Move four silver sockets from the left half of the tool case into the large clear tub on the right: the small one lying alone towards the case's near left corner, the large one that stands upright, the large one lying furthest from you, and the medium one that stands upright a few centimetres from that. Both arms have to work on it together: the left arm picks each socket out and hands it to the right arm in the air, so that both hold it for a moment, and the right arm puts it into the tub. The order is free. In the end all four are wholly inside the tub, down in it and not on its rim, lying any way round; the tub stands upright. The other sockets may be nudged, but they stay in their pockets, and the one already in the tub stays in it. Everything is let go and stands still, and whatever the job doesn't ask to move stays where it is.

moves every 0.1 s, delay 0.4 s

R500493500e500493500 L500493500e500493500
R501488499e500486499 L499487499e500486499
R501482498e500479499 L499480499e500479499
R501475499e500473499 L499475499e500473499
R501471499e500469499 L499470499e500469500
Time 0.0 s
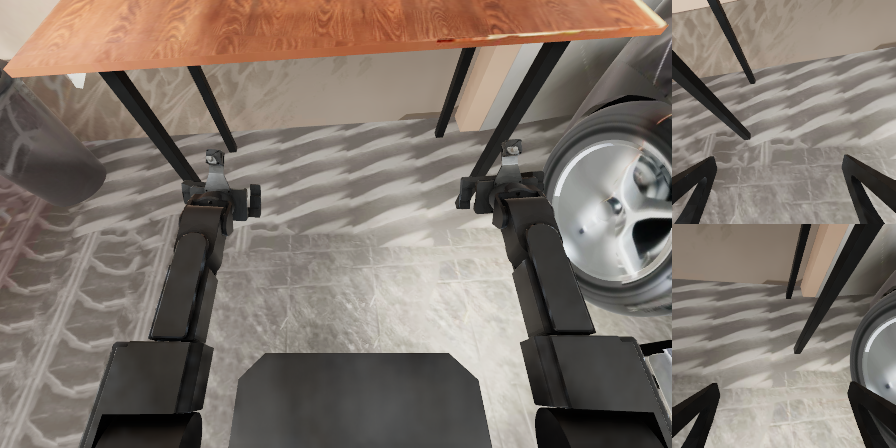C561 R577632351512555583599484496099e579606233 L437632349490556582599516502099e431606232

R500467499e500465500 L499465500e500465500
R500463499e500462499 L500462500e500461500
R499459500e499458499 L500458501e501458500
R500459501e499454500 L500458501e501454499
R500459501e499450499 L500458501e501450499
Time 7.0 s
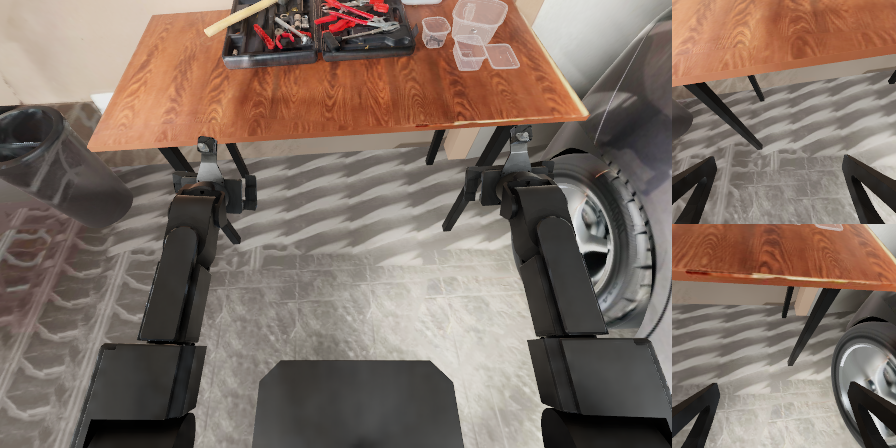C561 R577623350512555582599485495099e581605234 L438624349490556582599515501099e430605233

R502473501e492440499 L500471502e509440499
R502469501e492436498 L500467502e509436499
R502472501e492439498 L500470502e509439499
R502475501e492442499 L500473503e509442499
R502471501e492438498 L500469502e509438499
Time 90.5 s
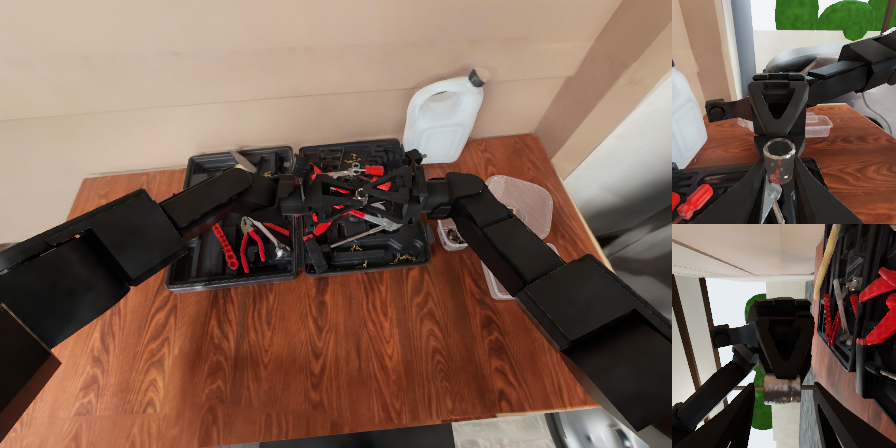C561 R507613327400500502500600500045e588596257 L507613326600500498498500400021e411575283

R501498501
R501498501
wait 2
R500499500500500500466
R500499500500500500466
R500499500500500500479
R500500500500500500485
R500500500500500500485
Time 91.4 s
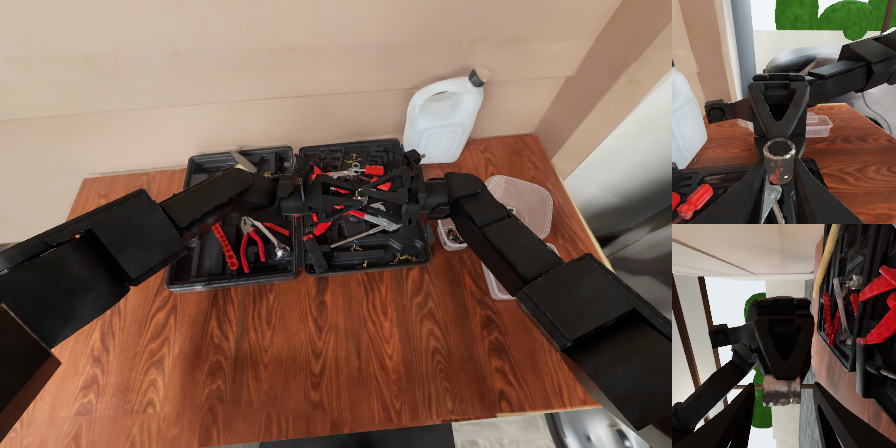C561 R506613327400500501500600500039e588595257 L507613326600500498498500400021e411575283

R500499500500500500485
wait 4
L500500500500500500514
L500500500500500500513
L500500500500500500509
hold
hold
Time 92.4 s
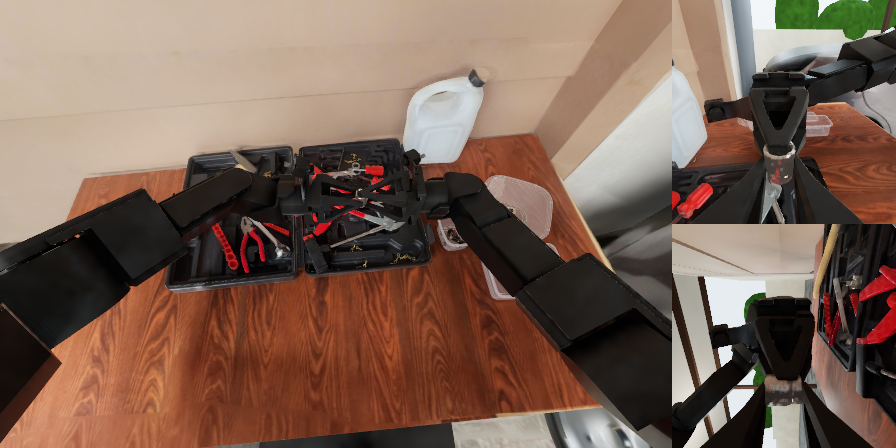C561 R506613327400500501500600500026e588595257 L507613326600500498498500400022e411575283

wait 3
R508499500 L498500500
R516499500 L496500500
R533501503501501495490 L492500500
R548504506502501489490 L487500500
R554503510505501481490 L482502501
R551500514508500476490 L481502501
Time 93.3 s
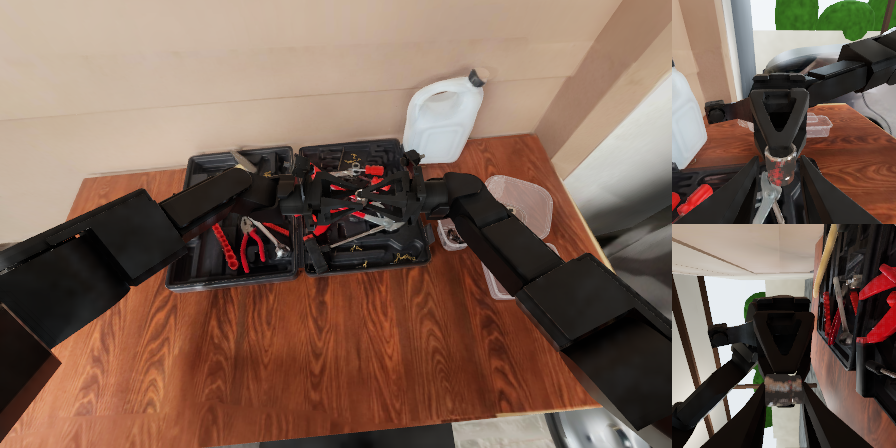C561 R506613326400500500500600499026e589595257 L507613326600500498498500400032e411574283

R546495513509498475490 L482501501
R544497511508498474490 L483501500
R543500508507498475490 L482501501
R543501508506498475490 L481502500
R544501509506498474490 L482502500
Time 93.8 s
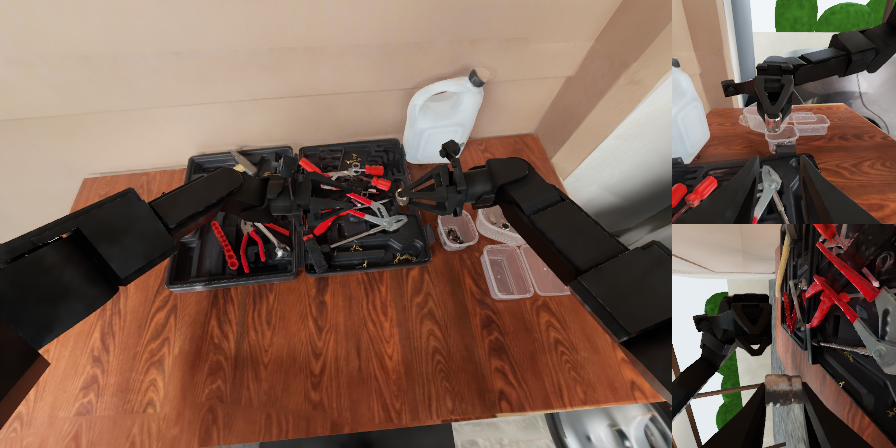C561 R528617330404529501529596504026e603586258 L502613326600499498498500400032e408573283

R543499509507498475490 L482502501
R544499508507498475490 L482501501
R544501508506498474490 L481501501
R544501508505498475490 L481502501
R543500509506498475490 L482502501
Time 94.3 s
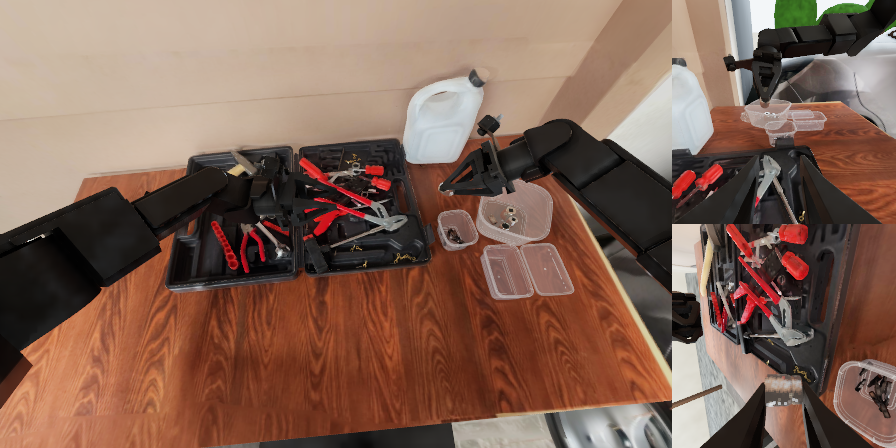C561 R550619335428569505569571514026e615573261 L494613326600499498498500400032e405571282

R544501508506498474490 L482502501
R544501507505498475490 L482502500
R537506506504498479490e506483507 L481502501
R531511505503499482490e503487506 L481501501
R521518502501500489490 L483501501
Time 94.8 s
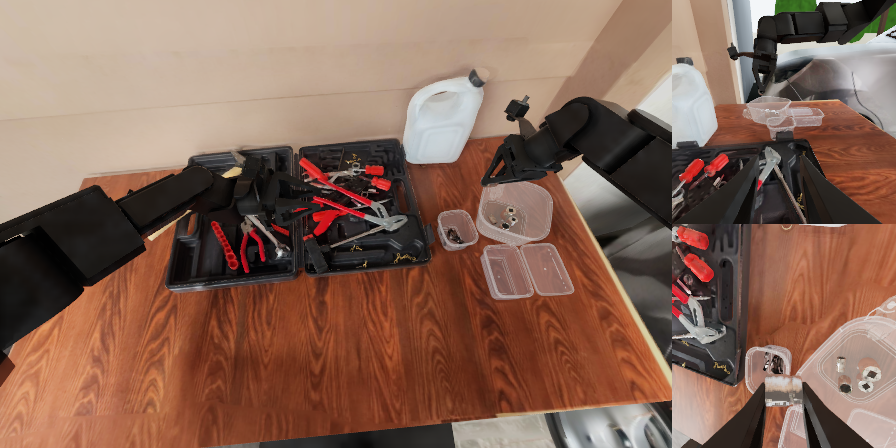C561 R573621340467594512593530521026e621563264 L487613326600499498498500400032e401568281

R512523499499501497490 L485502500
R507520498 L489502500
R504518496 L491502501
R498513496 L494501501
R496510494 L495501500
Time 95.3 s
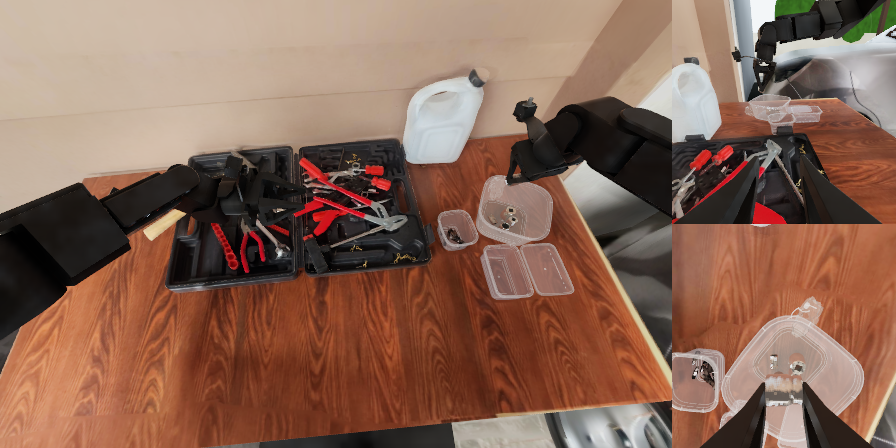C561 R586625343495598518597501525026e623558267 L480613327600499498498500400032e398566280

R497509494 L496501500
R497509494 L496501500
R497509494 L497501499
R497509494 L497501500
R498507495 L497500500
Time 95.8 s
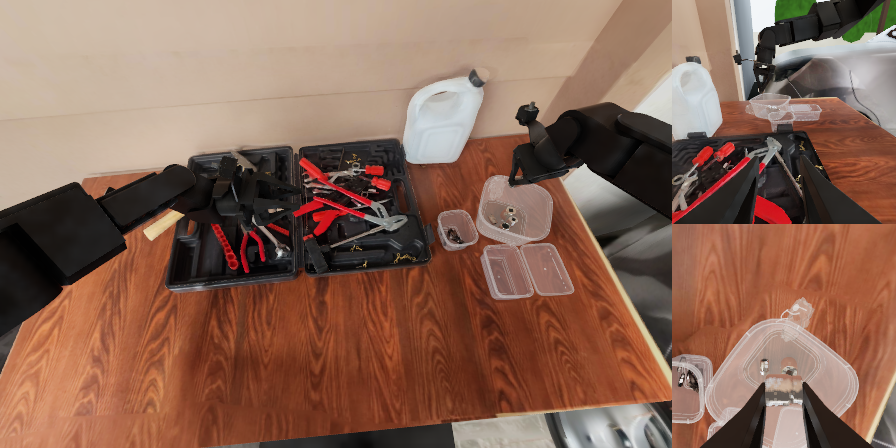C561 R588628344496598518597500524026e622558267 L478613327600499498498500400032e398566280

R499503498
hold
hold
hold
hold
R501510499
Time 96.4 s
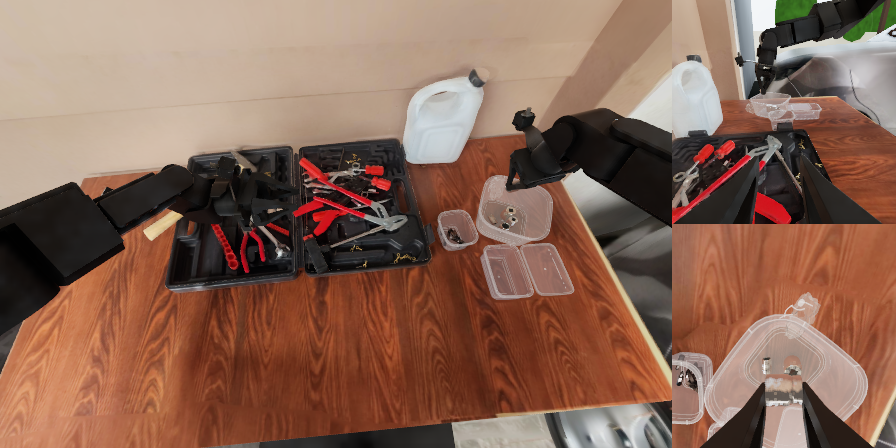C561 R588630343495598517597500524026e622559267 L477613327600500498498500400032e397565280

R501520499
R501526497
R501524497
R502513499
R502509500
R501510501
R500508499
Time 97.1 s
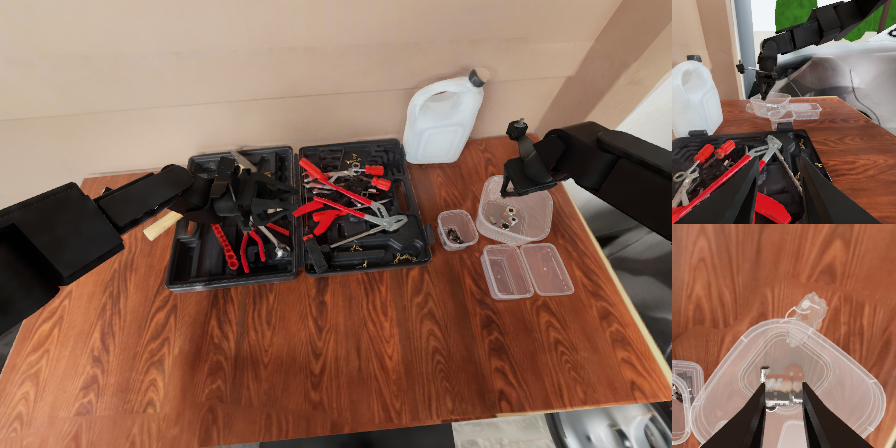C561 R587637343495598517597500525026e620562268 L477613327600500498498500400032e397565280

R500507498
R501507499
R501505500
R499506499
R500506500
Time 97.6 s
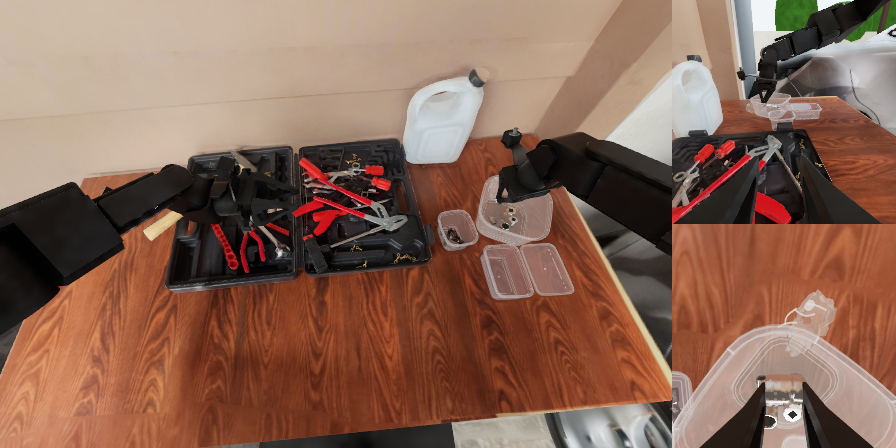C561 R588642343495598517597500524026e618564269 L477613327600500498498500400032e397565280

R500507499
R500506499
R500505499
R500505499
R500503499
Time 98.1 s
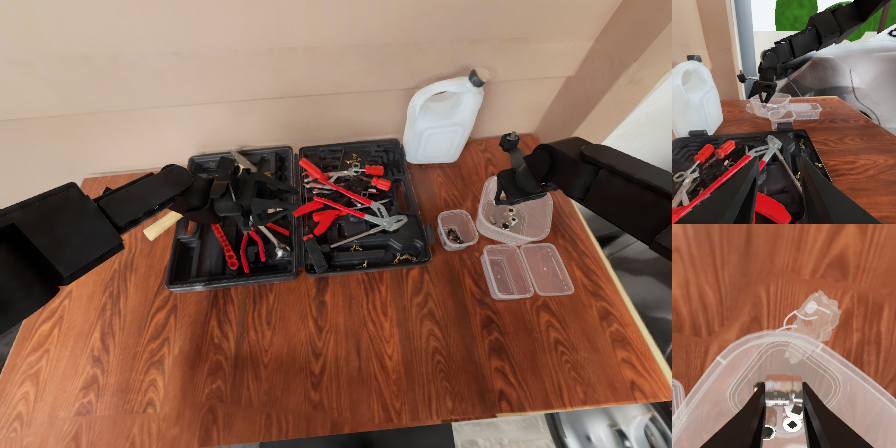C561 R588645343495598517597500524026e617565269 L477613327600500498498500400032e397565280

hold
hold
hold
R500499500501500500514
R500499500501500500511
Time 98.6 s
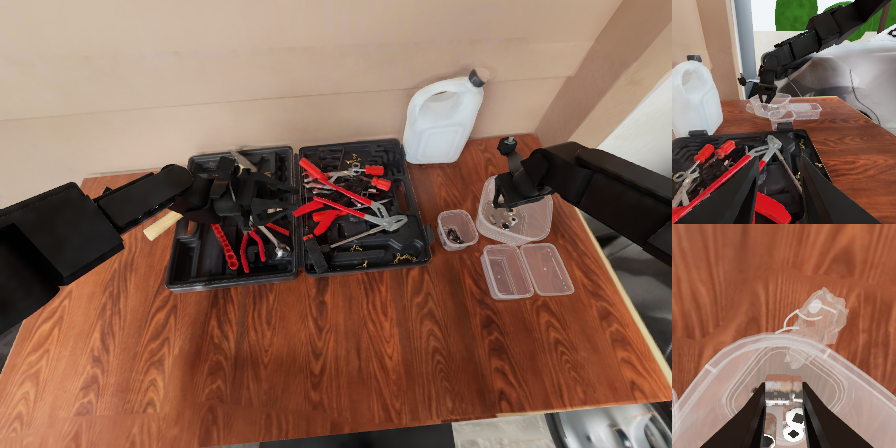C561 R588647343496598517597500524026e616565270 L477613327600500498498500400032e397565280

R500499499500500500508
hold
hold
hold
hold
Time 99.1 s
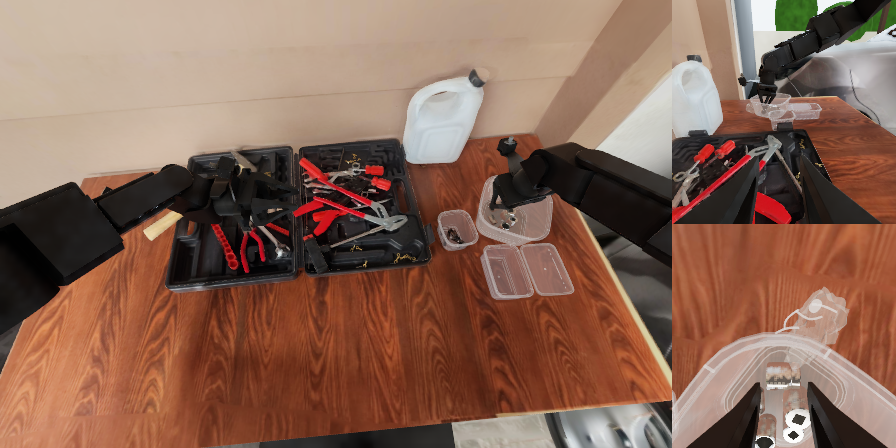C561 R588648343496598517597500524036e616566269 L477613327600500498498500400032e397565280

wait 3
R501495500
R500492500
R499481501
R502471501
R505461503
R504455506
R502452509503500501500
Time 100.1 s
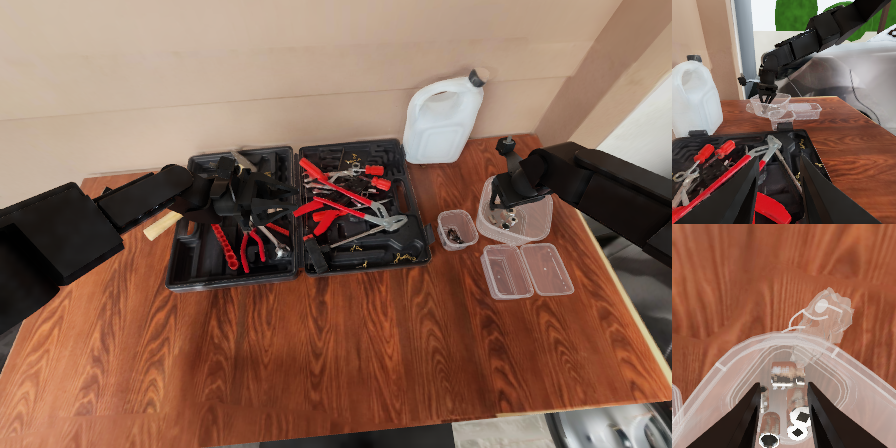C561 R587647342496599516597500525036e616565269 L477613327600500498498500400032e397565280

R501450512504500501500
R501459511504500501500
R502470509504500501500
R502481507
R504486507
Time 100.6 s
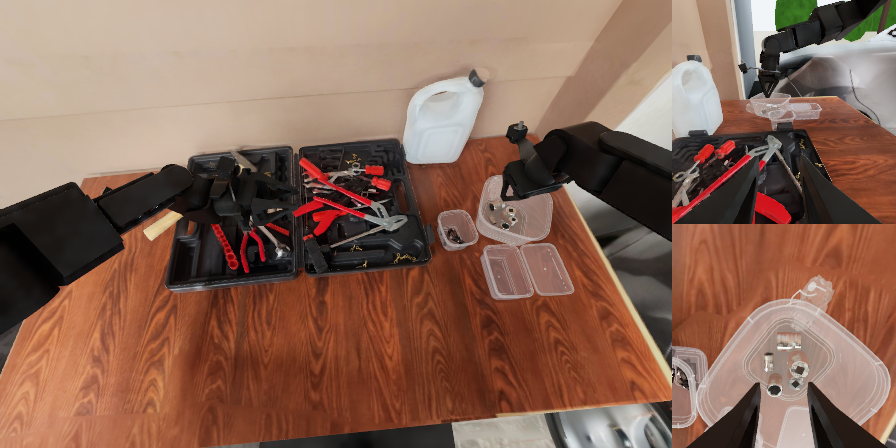C561 R587633340497599513597500525036e621561267 L477613327600500498498500400032e397565280

R504488507
R505488508
R505488507
R505488507
R504490506
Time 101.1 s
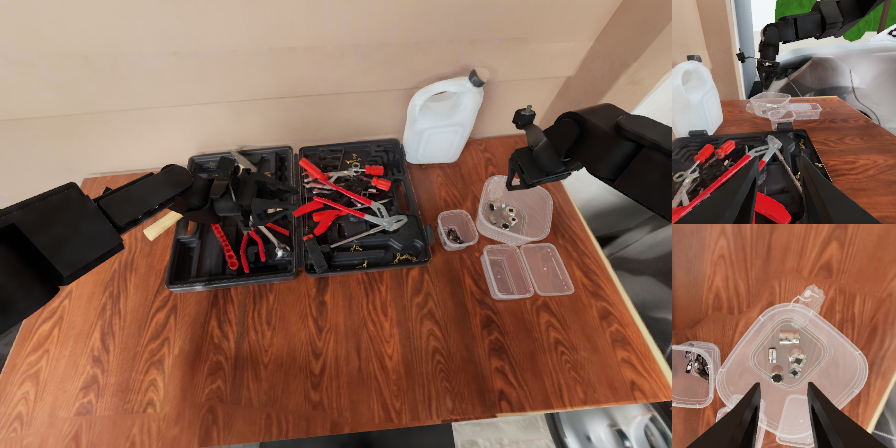C561 R586627340496599515597500526036e623558266 L477613327600500498498500400032e397565280

R501495503
R499498501
hold
hold
hold
hold
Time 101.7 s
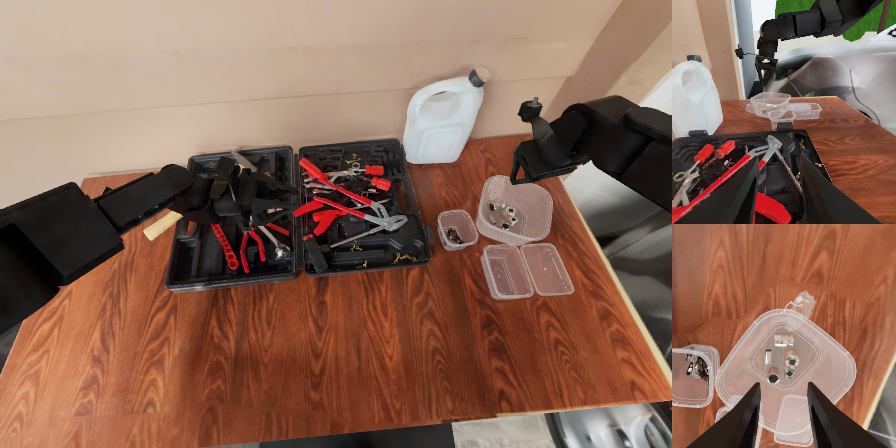C561 R588624342496598517597500525036e624557266 L477613327600500498498500400032e397565280

hold
hold
hold
hold
hold
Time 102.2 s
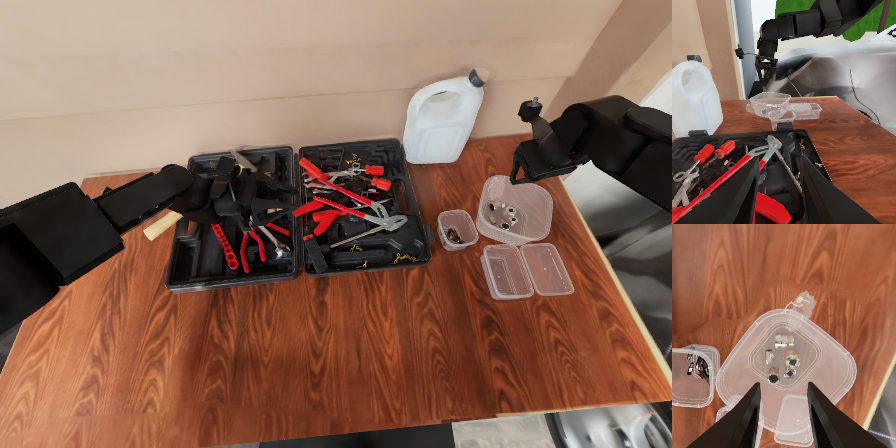C561 R587624342496598517597500525036e624557266 L477613327600500498498500400032e397565280

hold
hold
hold
hold
hold
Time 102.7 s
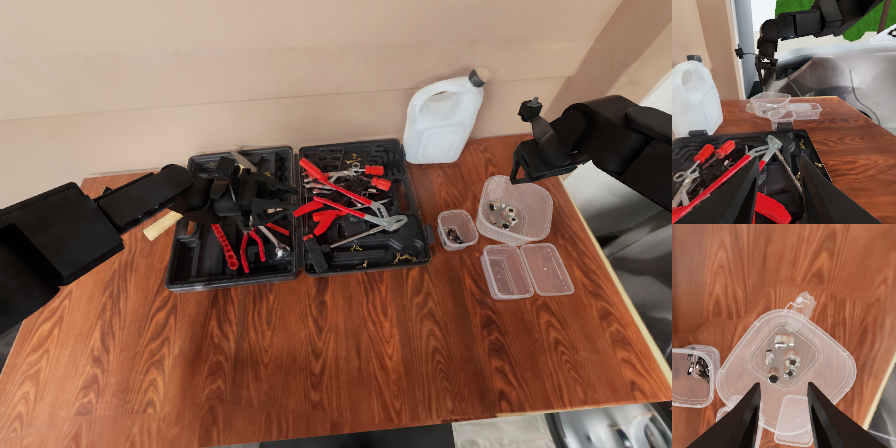C561 R587624342496598517597500525036e624557266 L477613327600500498498500400032e397565280

done
